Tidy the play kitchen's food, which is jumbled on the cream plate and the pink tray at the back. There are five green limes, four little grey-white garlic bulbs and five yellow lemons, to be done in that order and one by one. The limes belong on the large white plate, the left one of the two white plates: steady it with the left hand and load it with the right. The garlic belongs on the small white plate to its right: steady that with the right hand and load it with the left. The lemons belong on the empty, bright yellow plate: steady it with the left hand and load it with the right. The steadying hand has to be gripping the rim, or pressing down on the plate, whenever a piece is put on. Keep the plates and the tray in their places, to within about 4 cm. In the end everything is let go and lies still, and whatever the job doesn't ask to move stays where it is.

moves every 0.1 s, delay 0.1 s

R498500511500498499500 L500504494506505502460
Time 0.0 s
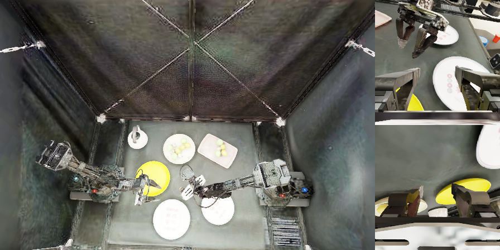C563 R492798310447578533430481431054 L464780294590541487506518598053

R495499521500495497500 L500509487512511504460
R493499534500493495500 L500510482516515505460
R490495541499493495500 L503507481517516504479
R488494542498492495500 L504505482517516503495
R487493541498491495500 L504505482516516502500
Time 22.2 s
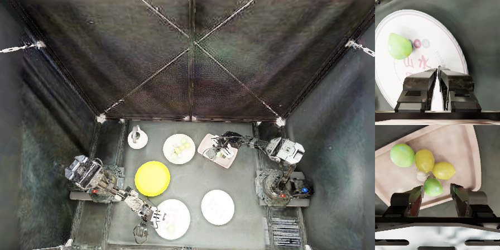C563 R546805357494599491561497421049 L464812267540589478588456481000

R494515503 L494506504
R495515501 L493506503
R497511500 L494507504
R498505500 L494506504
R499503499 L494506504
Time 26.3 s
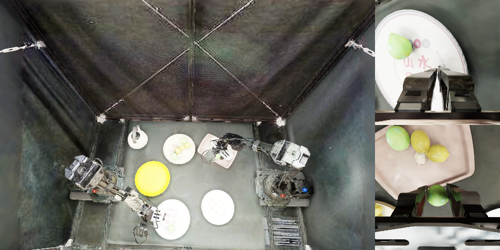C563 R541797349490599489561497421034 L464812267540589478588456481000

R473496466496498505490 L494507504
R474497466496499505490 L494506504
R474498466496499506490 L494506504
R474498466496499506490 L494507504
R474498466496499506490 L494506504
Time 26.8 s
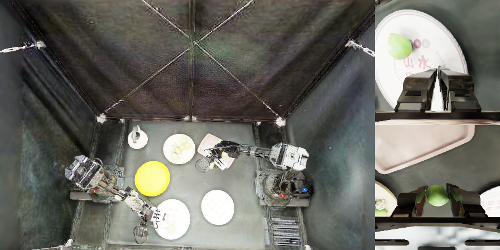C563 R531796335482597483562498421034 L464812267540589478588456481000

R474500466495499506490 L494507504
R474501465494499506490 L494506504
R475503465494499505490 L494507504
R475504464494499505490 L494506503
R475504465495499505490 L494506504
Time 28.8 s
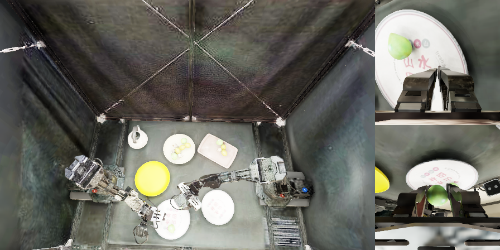C563 R487795279451576457564498423034 L464812267540589478588456481000

R478514469497499504490 L494507504
R482518473498499503490 L494507504
R487517480498499502490 L494506504
R492517486 L494506503
R495516490 L494506504
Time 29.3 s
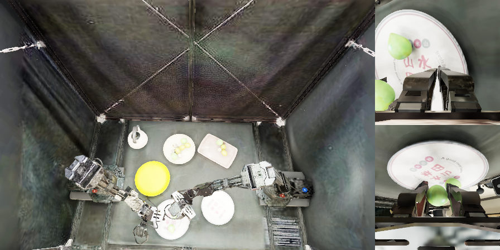C563 R480800271448573455564498424034 L464812267540589478588456481000

R496515492 L494506504
R498513492 L494506504
R499509492 L494507504
R499508492 L494507504
R499509493 L494506504
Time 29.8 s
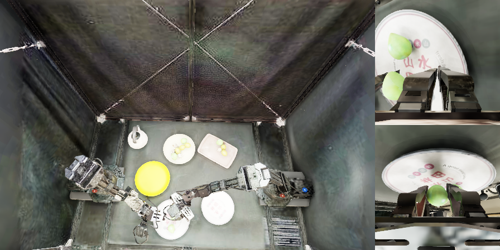C563 R479806270448572454564498423034 L464812267540589478588456481000

R500510493 L494506503
R500509493 L494506504
R500507493 L494506504
R500505494500499501514 L494506504
R501502494500499501512 L494506504
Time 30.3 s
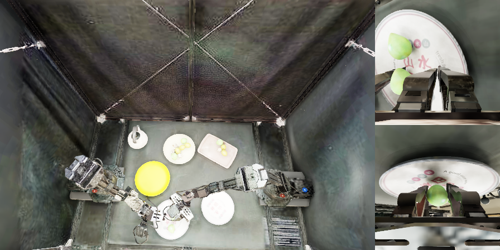C563 R478808270448572454564498423035 L464812267540589478588456481000

R502502494500499500510 L494506504
R503503493 L494507504
R503503494 L494506504
R502503495 L494506504
R501502497 L494507504
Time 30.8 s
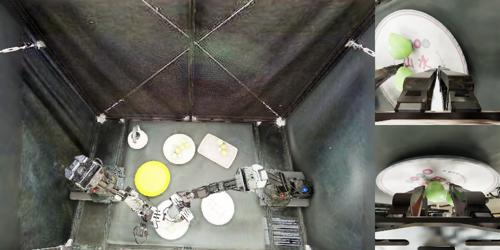C563 R478809268448572454565498424045 L464812267540589478588456481000

L494507504
L494507504
L494507504
L494506504
L494506504
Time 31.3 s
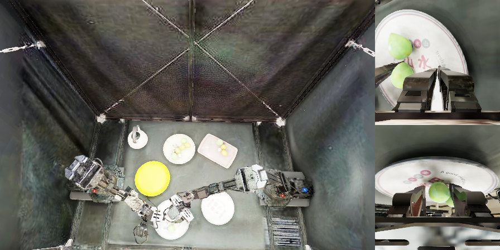C563 R478809268448572454565498424045 L464812267540589478588456481000

L494507504
L494507504
L494506504
L494506504
L494507504
L494506503
L494506504
L494507504
L494506503
L494506504
R502489502 L494507504
R505479505 L494507504
R508470513500504499500 L494507504
R509466522501509499500 L494507504
R508474533501515497500 L494506504
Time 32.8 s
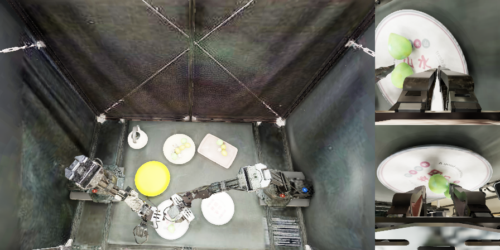C563 R480802270448573456561496421045 L464812267540589478588456481000

R507481540502519496500 L494506504
R506488543502520496500 L494507504
R505491543502521496500 L494507504
R505495540503521495500 L494506504
R505495539503521495500 L494507504
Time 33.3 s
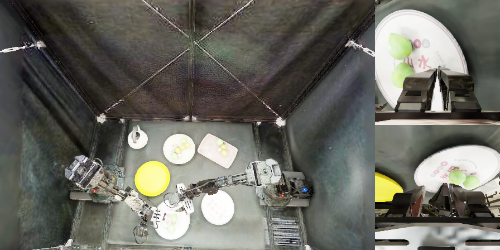C563 R481797284443577472535492407045 L464812267540589478588456481000

R505496537504519496500 L494507504
R505496537504519496500 L494506504
R504496537504520496508 L494506504
R505497536504519495508 L494507504
R503494535504519496505 L494507504
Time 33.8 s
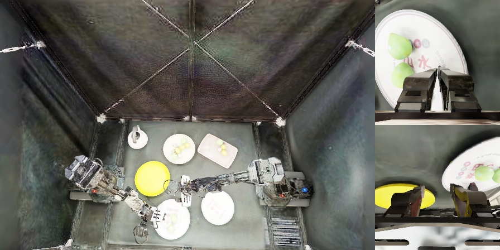C563 R483798298445583494497491400051 L464812267540589478588456481000

R501492534503520496500 L494506503
R500491534503520496500 L494507504
R500492534503520496500 L494506503
R501495534503520495500 L494507504
R502498534503520494500 L494506504
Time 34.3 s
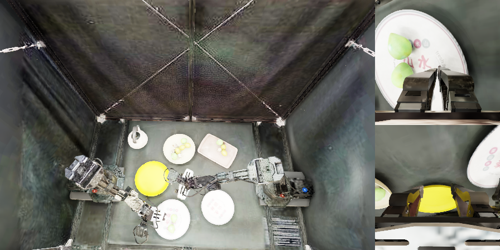C563 R484795311453587513464494407052 L464812267540589478588456481000

R503501534502521494500 L494506504
R502501534502521494500 L494506504
R502500534502521494500 L494507504
R503500534502521494500 L494506504
R504500534502522494500 L494506504
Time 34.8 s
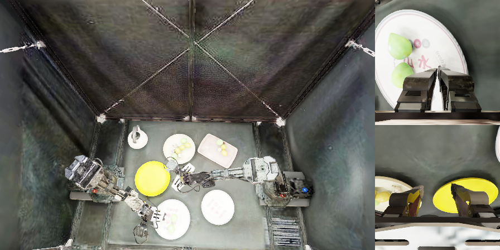C563 R484795323467591527435499424052 L464812267540589478588456481000

R504500534502521494500 L494506503
R504499535502521494500 L494506504
R504499536502522493500 L494506503
R504500536502522493500 L494506504
R505500538502522493500 L494506504
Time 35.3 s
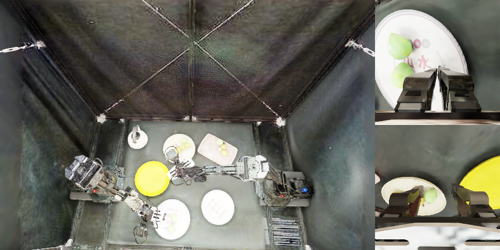C563 R485795335487592536414507450052 L464812267540589478588456481000

R505498538502522494500 L494506504
R505498540502522494500 L494507504
R506498539502521494500 L494507504
R505498536501518495500 L494506504
R505497531501515496500 L494506504
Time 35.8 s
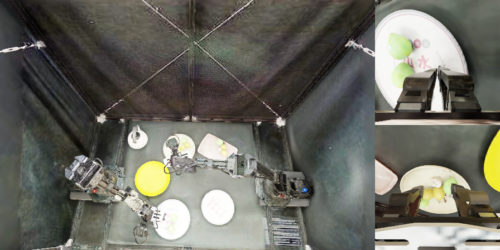C563 R486795350507592538404516479052 L464812267540589478588456481000

R504497526501512497500 L494506503
R504497522501509498500 L494506503
R503498519501507498500 L494507504
R503498517502506498500 L494507504
R503498516501505499500 L494506504
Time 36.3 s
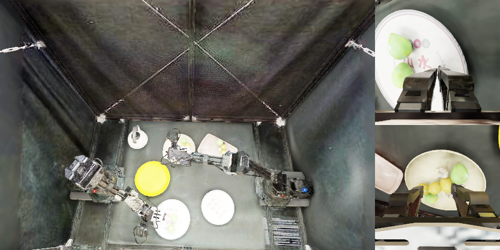C563 R487795357515592536402519492052 L464812267540589478588456481000

R504497516502505499500 L494506504
R504496516502505499500 L494507504
R504498515502505499500 L494506504
R503498512501504499500 L494506504
R503498510 L494506503
